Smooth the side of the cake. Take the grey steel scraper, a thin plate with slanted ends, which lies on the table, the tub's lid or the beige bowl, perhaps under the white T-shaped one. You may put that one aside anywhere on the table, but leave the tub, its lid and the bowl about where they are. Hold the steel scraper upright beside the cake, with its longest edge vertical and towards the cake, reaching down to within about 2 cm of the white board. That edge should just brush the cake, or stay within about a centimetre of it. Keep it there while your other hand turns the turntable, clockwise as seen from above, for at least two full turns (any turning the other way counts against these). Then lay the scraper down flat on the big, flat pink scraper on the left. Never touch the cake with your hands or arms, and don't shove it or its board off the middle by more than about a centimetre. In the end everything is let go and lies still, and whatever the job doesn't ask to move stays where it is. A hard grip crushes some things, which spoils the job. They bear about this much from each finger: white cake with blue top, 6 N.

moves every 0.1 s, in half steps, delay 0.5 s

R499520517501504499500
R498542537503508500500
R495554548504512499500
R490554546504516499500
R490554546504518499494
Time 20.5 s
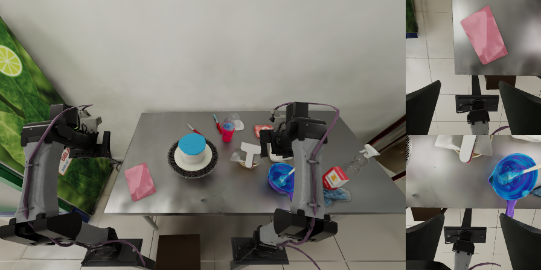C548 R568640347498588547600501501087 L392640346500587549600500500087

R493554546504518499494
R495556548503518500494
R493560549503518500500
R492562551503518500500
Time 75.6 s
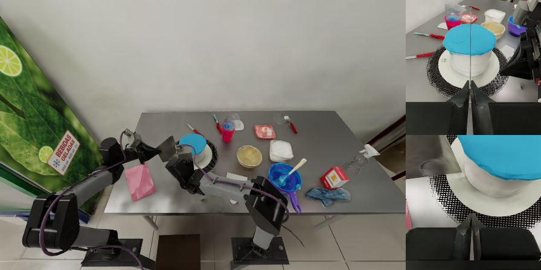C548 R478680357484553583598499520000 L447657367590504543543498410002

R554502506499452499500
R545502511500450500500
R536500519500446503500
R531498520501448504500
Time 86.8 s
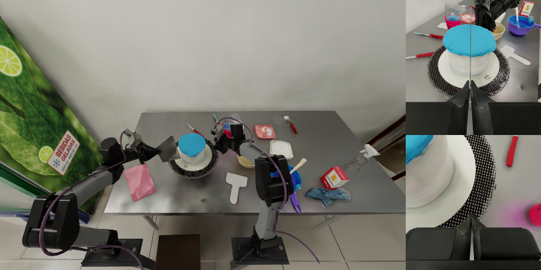C548 R513688393431553550555494583000 L447657367590504543543498410002

R458520406487526506500
R454520413490530507500
R457520423491530505500
R454522431491532505500
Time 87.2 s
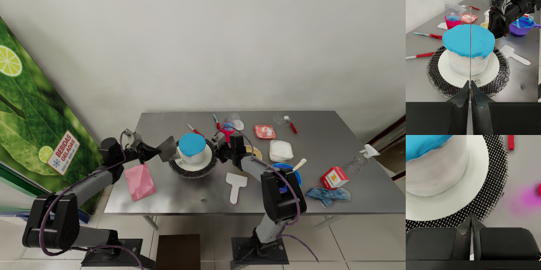C548 R513688381440553560569494573000 L447657367590504543543498410002

R454524439493538504500
R463526450494538503500
R462526461493542501500
R459528472494544500500
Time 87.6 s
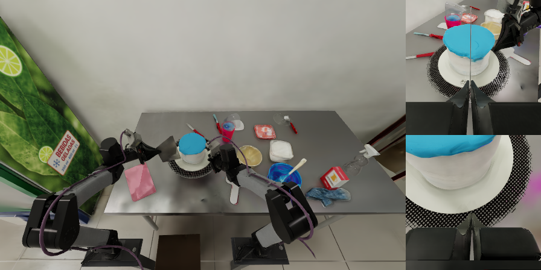C548 R505688368448553567577496563000 L448657367590504543543498410002

R460528479494542500500
R451528487494540500500
R448530493493540498500
R448530496493536498500
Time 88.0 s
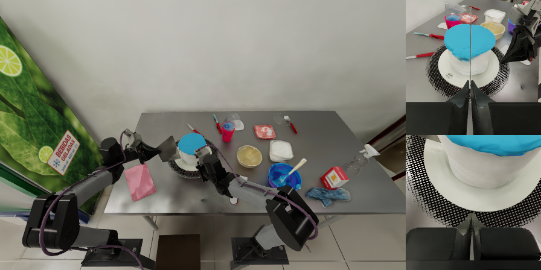C548 R493688358455553572584498554000 L447657367590504543543498410002

R440506508494538500500
R430480517494540500500
R426464526497536505500
R427446533502530514500
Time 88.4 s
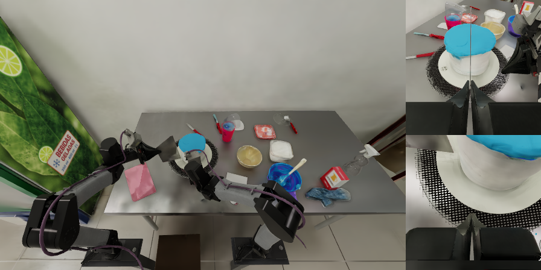C548 R482688356470552580593498536000 L447657367590504543543498410002

R459450529506524516500
R482462522508516515500
R497484511505508509500
R500494506
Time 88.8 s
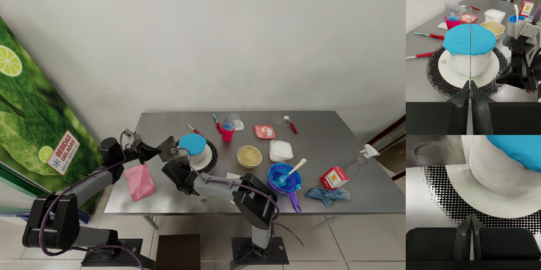C548 R471688358489556582598492518000 L447657367590504543543498410002

R498496504
R498496504
R498496504
R497496503
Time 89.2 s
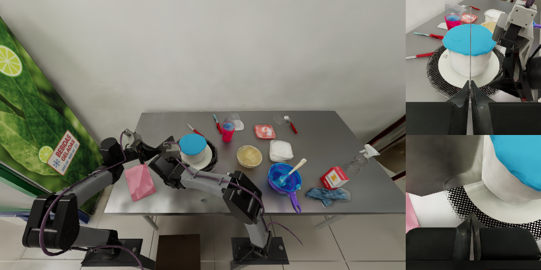C548 R464682361495555583600496508000 L448657367590504543543498410002

R497496503
R499498501
R499498501
hold
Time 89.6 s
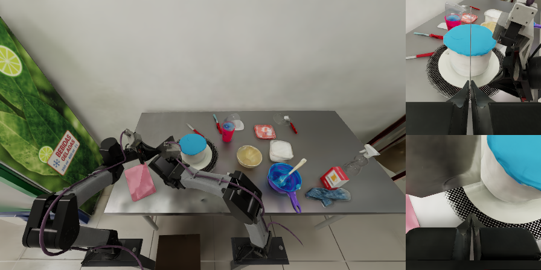C548 R465682361496555584600497507000 L447657367590504543543498410002

hold
hold
hold
hold
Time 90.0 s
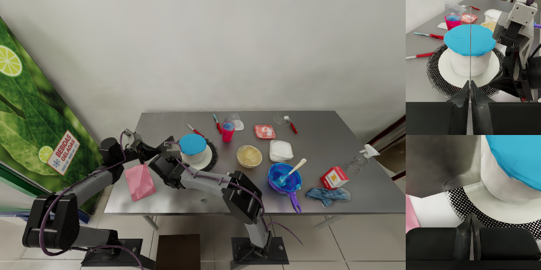C548 R464682361496554584600497507000 L447657367590504543543498410002

hold
hold
hold
hold
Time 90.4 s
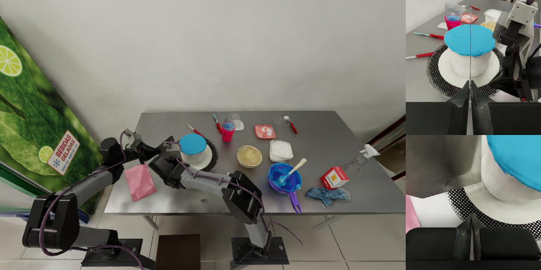C548 R464682361496554584600497507000 L447657367590504543543498410002

R498482489499498499500 L475492493496500498499
R493466474499496499500 L451482485492498497499
R505452466500490500500 L434478484482496495499
R516446461500484503500 L433470485476498492499
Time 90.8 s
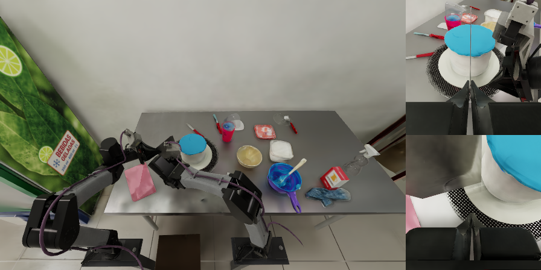C548 R464682361495554584600498507000 L448657367590504543543498410002

R546440461500476503500 L438468491470500487499
R563440462499470501500 L438466497467498487499
R571450463496464498500 L439470498463498485499
R574462466495462494500 L439478501464498487499
R574468466495460494500 L440490505464498487499
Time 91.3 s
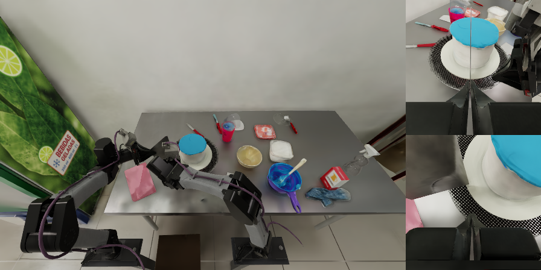C548 R464680359495555583600496509000 L440659366588508547547488413002

R569470463495458494500 L442498507465498488499
R567470461495458494500 L444506507469498490499
R564472461495458494500 L446512508474498491499
R567476458493456495500 L449522509476498492499
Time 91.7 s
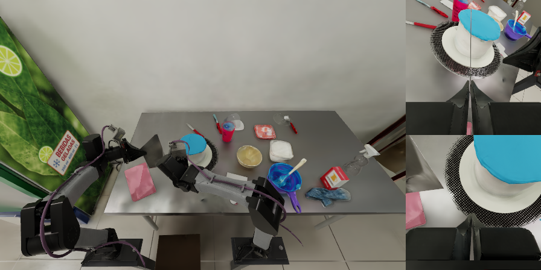C548 R472670354483554583598499520000 L429658365586514549550462422002

R568482456492456494500 L450532510476498492499
R566482454492454494500 L454542509474496491499
R559482452493452495500 L456552510472494493499
R558482451495452497500 L456560508471492494499
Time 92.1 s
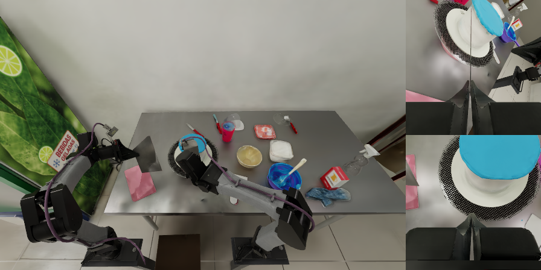C548 R484663351471554579594499535000 L420661365585524547550436442002

R557482449495452497500 L457564506466492493499
R555482448495450497500 L457566503464490492499
R552480448496450498500 L459568505462490494499
R525480459500458503500 L459566505462490494499
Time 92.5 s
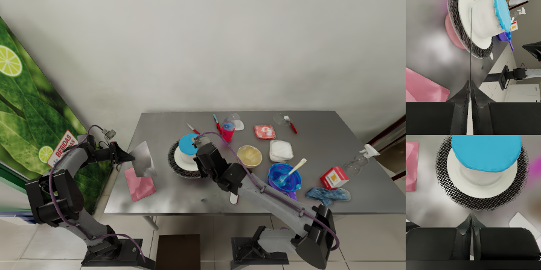C548 R496657347461556573588499548000 L413669364585531544548421462002

R499476469504466504500 L460566504461490492499
R487480474504474504500 L464564502465488491499
R491484478503482506500 L470558503471490491499
R495486483501488504500 L480534505479490492499
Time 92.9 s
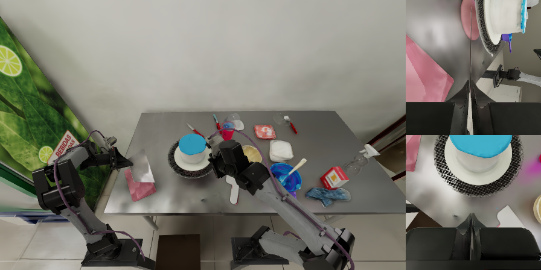C548 R509654343453560564580499560000 L407682364584538539547413484002

R497486484501490504500 L484526506485492492499
R498488486501492504500 L487520506489492494499
R498490491503494503500 L487524506490492492499
R499496496 L490520507493494493499
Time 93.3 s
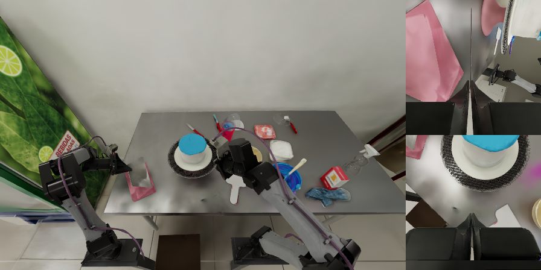C548 R511653340445561558572499569000 L402695363583545534546411504002

L490516507496494493499
L491514508499494493499
L491514508499494493499
L493516507498494491499
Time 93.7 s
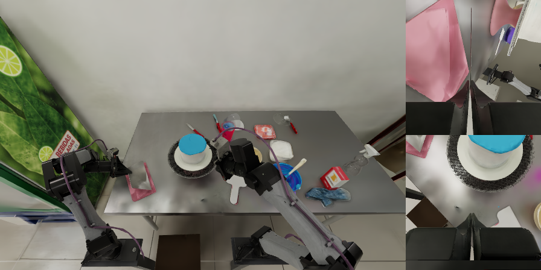C548 R510652339442559556569500572000 L400701362582547531546412513002

L494516505498494491499
L494514505499494493499
L494510505502496496499
L494510503
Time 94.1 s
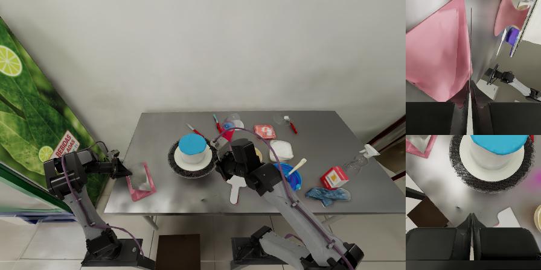C548 R510651338441559555568500573000 L400704362582548530546412515002

L494510503
L494510503
L494510503
L494510503
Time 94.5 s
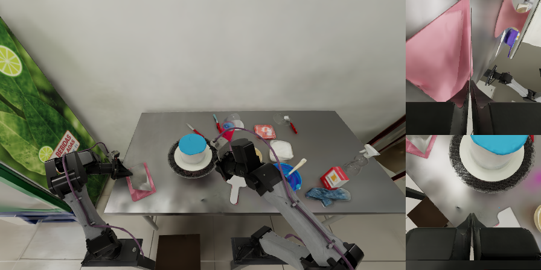C548 R510651338441559555568500573000 L399705363583547530544412518002

L496508501
L496504501
L497504500
L497504500
L497502500
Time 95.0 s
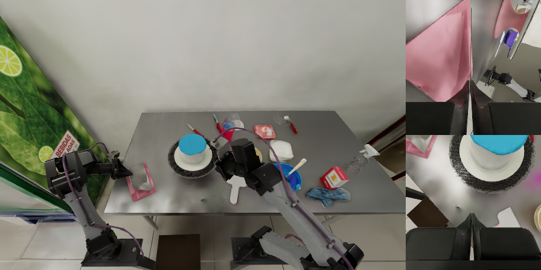C548 R510651338441559555568500573000 L399706363583547531543411518002

hold
hold
hold
L496504498498502507516
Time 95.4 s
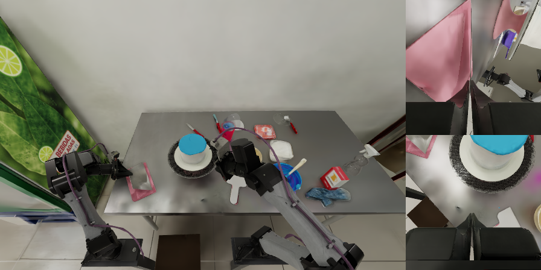C548 R510651338441559555568500573000 L399706363583545532541411518002

L496508498498502513516
L497506497492500515529
L502498496488498514518
L506490495485496511525
L506484495485494511516
L496478493488494508512
L484484488488498508500
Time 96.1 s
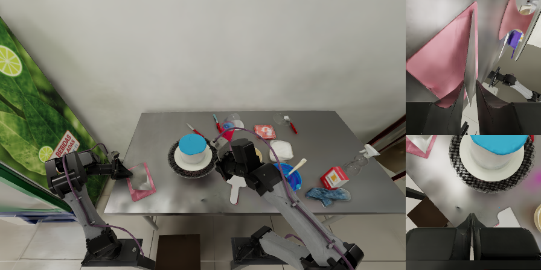C548 R510651338441559555568500573000 L397709363581550531547413516020

L477474486491498505505
L468466491494498505500
L473440500500498503510
L484422503501500501509
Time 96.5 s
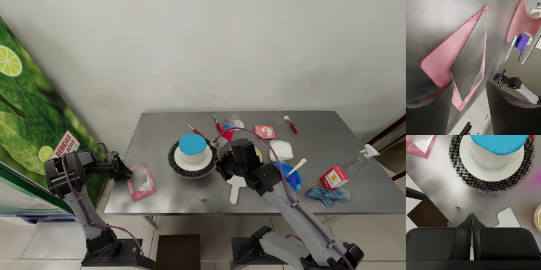C548 R510651338441559555568500573000 L396710364577555531552417518049

L496408504510506508514
L498400507518510514509
L500392508529514523513
L504390510534518529509
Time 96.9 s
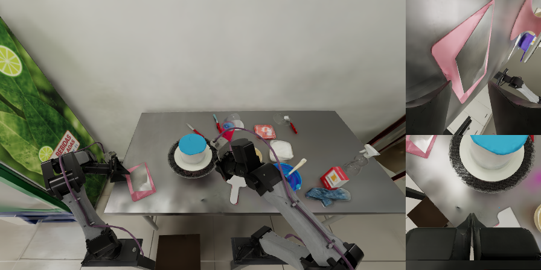C548 R510651338441559555568500573000 L392708361576559528555419521056

L507392505534522532513
L515396502532524530509
L516424499523518520505
L514448498512510511500
